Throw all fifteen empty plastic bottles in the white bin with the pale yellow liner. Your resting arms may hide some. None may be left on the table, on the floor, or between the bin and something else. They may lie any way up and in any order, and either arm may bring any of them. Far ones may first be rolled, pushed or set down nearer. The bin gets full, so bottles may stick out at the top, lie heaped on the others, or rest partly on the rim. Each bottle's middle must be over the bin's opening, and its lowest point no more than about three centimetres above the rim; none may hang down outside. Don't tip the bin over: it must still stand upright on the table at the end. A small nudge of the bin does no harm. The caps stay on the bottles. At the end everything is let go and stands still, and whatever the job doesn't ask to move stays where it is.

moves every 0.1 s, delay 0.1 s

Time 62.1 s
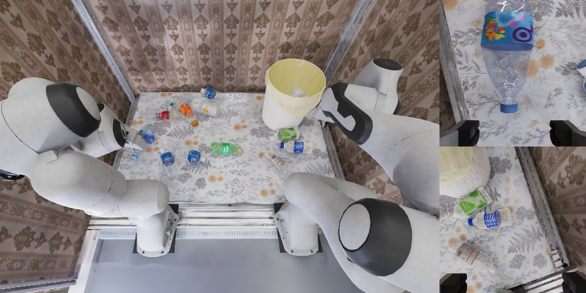C560 R610664363501600498595498468079e573582253 L387713367502600502597498476060e417573303

L490559500497501503500
L490553502497501504500
L489543504497501503500
L488534505
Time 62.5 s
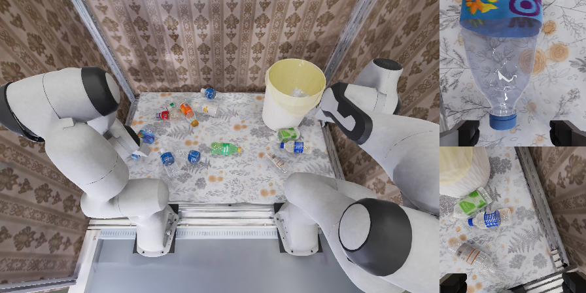C560 R610664363501600498595498468079e573582253 L387728366500600501597500476060e417578323

L489525506
L490518506
L492513505
L493510504
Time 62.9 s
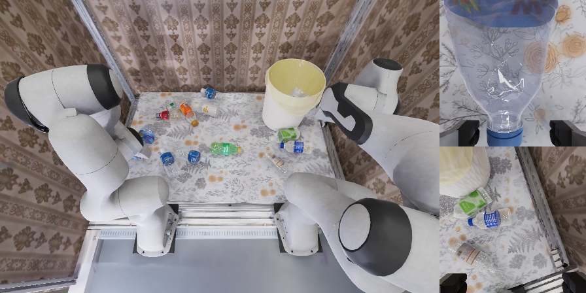C560 R610664363501600498595498468079e573582253 L386732366500600500597500476060e415582329

L493509504500501500495
L493508503500501500495
L493508503500501500491
L494508503500500501491
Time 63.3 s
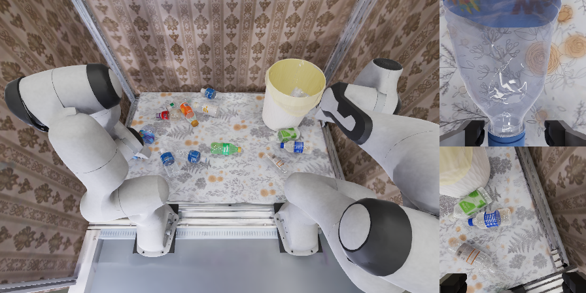C560 R610664363501600498595498468079e573582253 L385733367500600500597500475052e414583331

L496506502500500501495
L499504502500500500491
L500501501500500500491
L500499500500500500491
